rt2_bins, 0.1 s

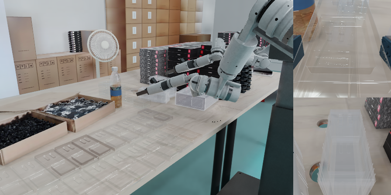R 688 -106 166, 92 -7 -39, -8 -100 0, 94. L 706 145 88, 91 12 -40, 14 -99 1, 71. Camera -178 1105 478, 63 -71 -31, -75 -67 0

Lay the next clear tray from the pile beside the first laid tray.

0 128 128 128 128 128 128 1 124 127 132 127 125 124 75
